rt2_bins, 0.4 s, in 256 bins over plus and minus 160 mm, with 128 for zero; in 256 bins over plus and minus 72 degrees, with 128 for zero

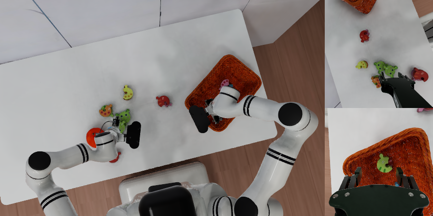R 307 -248 138, 1 -1 -100, 98 21 0, 62. L 338 132 59, 23 -3 -97, -91 34 -23, 63. Camera 198 -24 1417, 13 -3 -99, -22 -97 0

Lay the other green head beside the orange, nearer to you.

0 128 128 128 128 128 128 0 128 129 128 128 128 128 0
